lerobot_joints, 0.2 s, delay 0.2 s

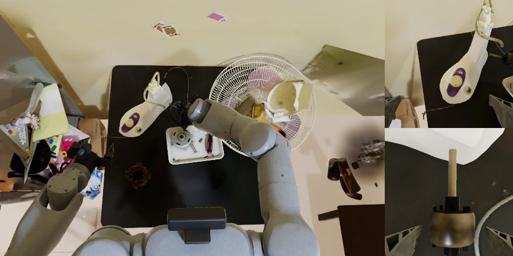R joints -17 -87 -43 -48 88 20 1, 546 17 40, 41 25 -88, 83 -51 24, 59. L joints 163 -29 -131 -132 -63 18 7, 351 308 253, 78 -19 -60, -26 -97 -2, 83. Camera 21 17 1334, 33 -2 -94, -3 -100 1
{"right_j1.pos": -17.0, "right_j2.pos": -86.7, "right_j3.pos": -42.5, "right_j4.pos": -47.6, "right_j5.pos": 88.2, "right_j6.pos": 19.9, "right_j7.pos": 1.3, "right_grip.pos": 71, "left_j1.pos": 162.9, "left_j2.pos": -28.6, "left_j3.pos": -131.1, "left_j4.pos": -131.9, "left_j5.pos": -63.1, "left_j6.pos": 18.2, "left_j7.pos": 6.7, "left_grip.pos": 100}

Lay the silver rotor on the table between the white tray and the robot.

{"right_j1.pos": -19.5, "right_j2.pos": -89.1, "right_j3.pos": -43.0, "right_j4.pos": -42.0, "right_j5.pos": 87.6, "right_j6.pos": 19.2, "right_j7.pos": 3.6, "right_grip.pos": 70, "left_j1.pos": 162.9, "left_j2.pos": -28.6, "left_j3.pos": -131.1, "left_j4.pos": -131.9, "left_j5.pos": -63.1, "left_j6.pos": 18.2, "left_j7.pos": 6.7, "left_grip.pos": 100}
